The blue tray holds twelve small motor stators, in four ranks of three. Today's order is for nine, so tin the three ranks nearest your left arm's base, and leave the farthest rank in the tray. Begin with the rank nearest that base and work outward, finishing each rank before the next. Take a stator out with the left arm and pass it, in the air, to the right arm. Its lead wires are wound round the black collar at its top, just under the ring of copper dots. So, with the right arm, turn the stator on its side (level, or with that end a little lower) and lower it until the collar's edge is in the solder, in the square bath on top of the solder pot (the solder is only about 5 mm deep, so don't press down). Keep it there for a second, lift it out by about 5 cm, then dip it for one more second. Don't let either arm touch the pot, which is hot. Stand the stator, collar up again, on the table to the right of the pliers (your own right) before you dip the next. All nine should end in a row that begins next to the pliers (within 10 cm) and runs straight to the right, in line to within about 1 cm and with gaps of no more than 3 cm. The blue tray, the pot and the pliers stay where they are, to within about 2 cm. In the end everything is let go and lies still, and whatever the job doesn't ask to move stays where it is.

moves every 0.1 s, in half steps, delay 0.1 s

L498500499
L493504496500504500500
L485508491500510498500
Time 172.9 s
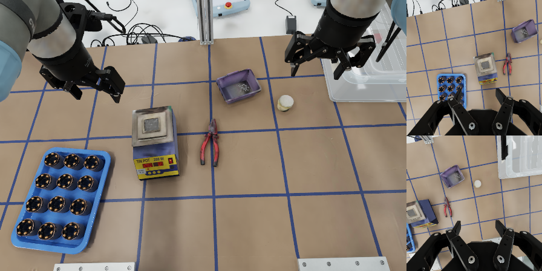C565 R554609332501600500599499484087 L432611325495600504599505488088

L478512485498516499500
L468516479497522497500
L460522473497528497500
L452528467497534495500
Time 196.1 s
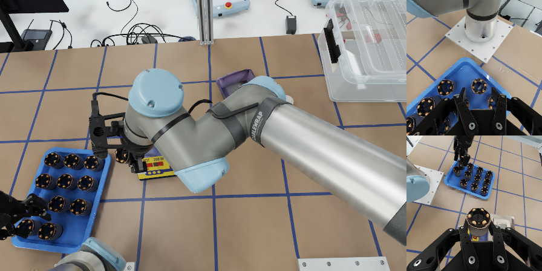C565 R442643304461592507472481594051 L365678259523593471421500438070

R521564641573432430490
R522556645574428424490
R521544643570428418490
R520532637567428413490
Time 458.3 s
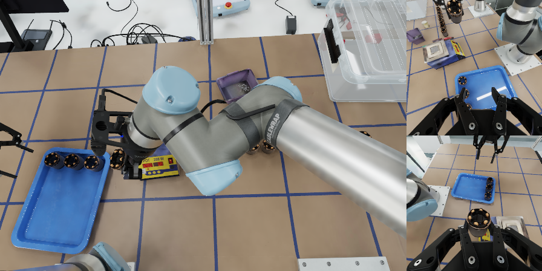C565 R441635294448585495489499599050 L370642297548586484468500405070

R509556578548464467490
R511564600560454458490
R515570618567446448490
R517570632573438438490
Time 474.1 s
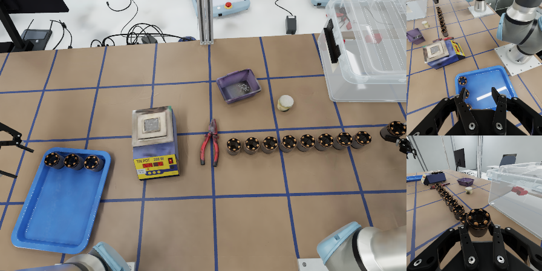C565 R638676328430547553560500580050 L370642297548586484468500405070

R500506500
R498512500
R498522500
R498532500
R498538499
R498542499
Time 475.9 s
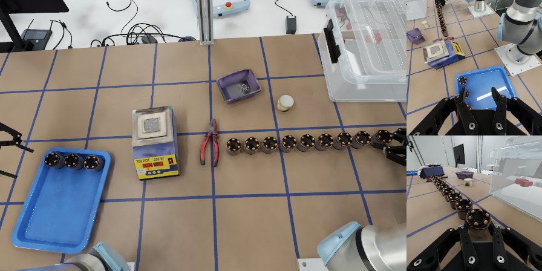C565 R638692328430547553560500580050 L370642297548586484468500405070

R496508501
R496504499
R498502499500500500522
R498502499500500500522
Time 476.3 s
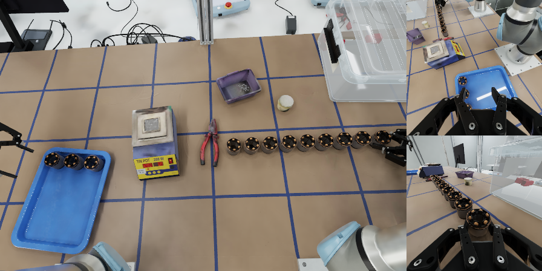C565 R638693328430547553560500580050 L370642297548586484468500405070

R498500499500500500522
R500500498500500500522
R500496498500498500522
R501490498500498500505
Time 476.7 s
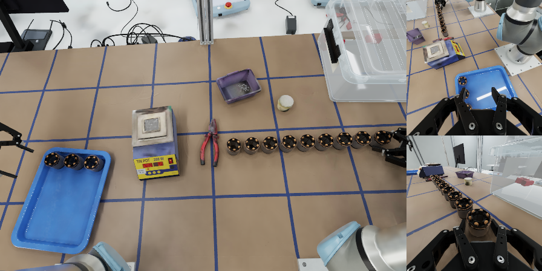C565 R638694328430547554560500580069 L370642297548586484468500405070

R503480497
R508468498
R510460498
R509456496
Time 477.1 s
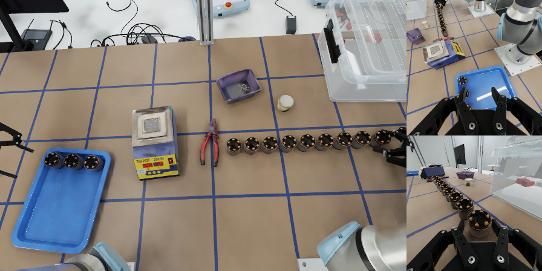C565 R638691327429546553560500580072 L370642297548586484468500405070

R509454496
R509454496
R511454495
R511452495
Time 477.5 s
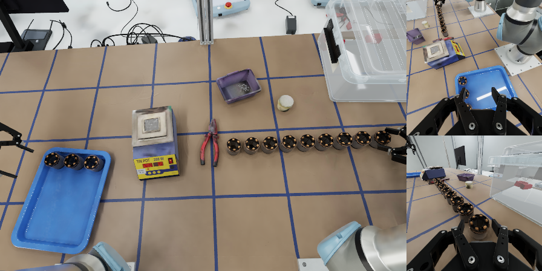C565 R639686327429546553560500580072 L370642297548586484468500405070

R511452495
R511452495
R509458496
R509462496
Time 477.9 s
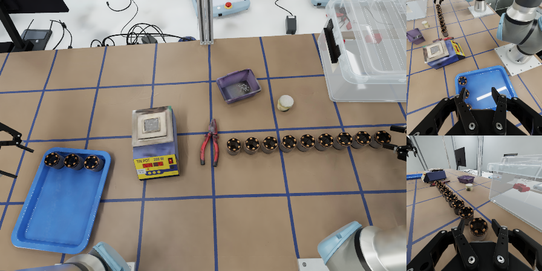C565 R639682326429546553560500580072 L370642297548586484468500405070

R507472496
R506480499
R506488499
R504492499
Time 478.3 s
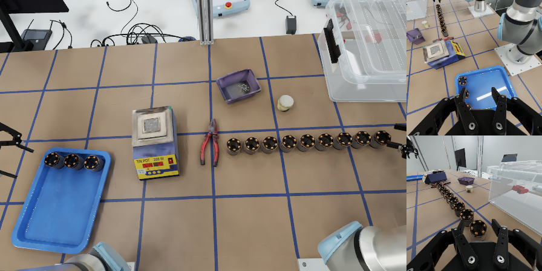C565 R640678326429546553560500580072 L370642297548586484468500405070

R504496499
R504496499
R504496499
hold
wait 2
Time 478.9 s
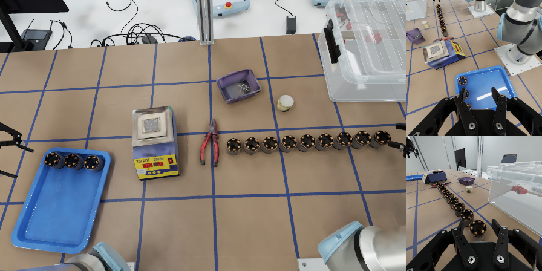C565 R640678326429547553560500580072 L370642297548586484468500405070

hold
hold
hold
hold
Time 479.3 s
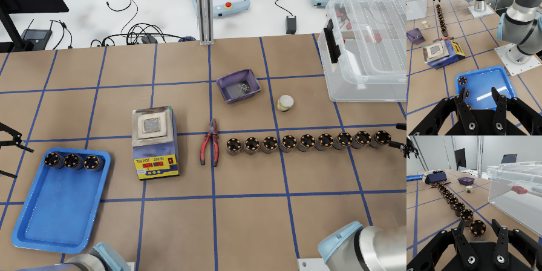C565 R640677326429547553560500580072 L370642297548586484468500405070

hold
hold
hold
hold
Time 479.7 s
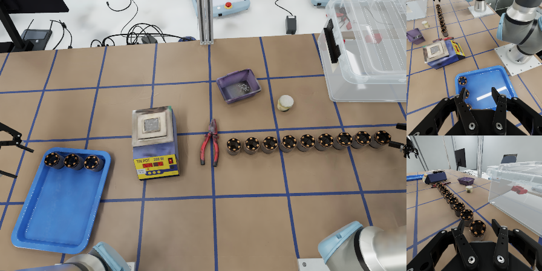C565 R640677326429547553560500580072 L370642297548586484468500405070

hold
hold
hold
hold
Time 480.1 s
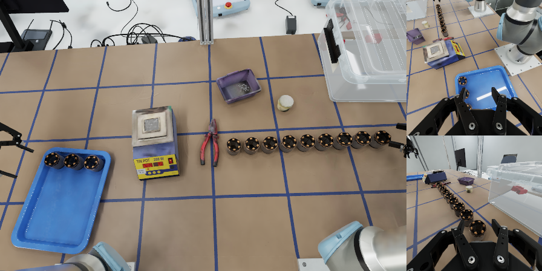C565 R640677326429547553560500580072 L370642297548586484468500405070

done
